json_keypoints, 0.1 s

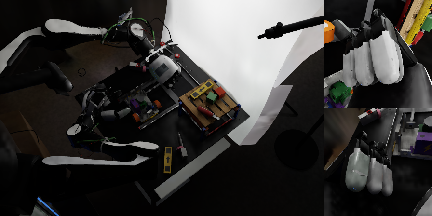R 345 64 67, 81 -39 -43, -29 -92 26, 87, tips 32 127 72, 34 14 80, 23 74 6, 39 72 -7, 54 70 -20. L 562 44 36, -4 5 -100, -7 -100 -5, 32, tips 36 -102 74, 36 -44 77, 19 -74 13, 34 -73 -1, 48 -73 -14. Camera 27 -540 1142, 33 39 -86, 76 -65 0
{"right": {"points": [247.4, 110.6, 119.2, 360.9, 113.4, 53.0, 329.4, 15.3, 81.1], "thumb": [32.1, 126.7, 71.9], "index": [34.1, 13.8, 79.8], "middle": [23.1, 74.3, 5.8], "ring": [38.7, 72.3, -6.8], "little": [54.2, 70.4, -19.5]}, "left": {"points": [567.6, 37.7, 155.9, 560.4, 18.2, 34.8, 564.2, 70.2, 37.5], "thumb": [35.7, -102.3, 74.2], "index": [35.7, -43.9, 77.4], "middle": [19.3, -73.6, 13.4], "ring": [34.1, -73.3, -0.5], "little": [48.4, -72.9, -14.4]}}

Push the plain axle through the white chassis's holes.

{"right": {"points": [247.4, 110.6, 119.2, 361.7, 116.2, 52.3, 328.5, 12.6, 81.9], "thumb": [32.2, 126.6, 71.9], "index": [34.1, 14.0, 79.8]}, "left": {"points": [561.9, 38.2, 155.8, 553.8, 29.5, 35.5, 556.0, 59.4, 36.9], "thumb": [35.6, -102.4, 74.3], "index": [35.7, -43.8, 77.4], "ring": [34.0, -73.3, -0.6]}}
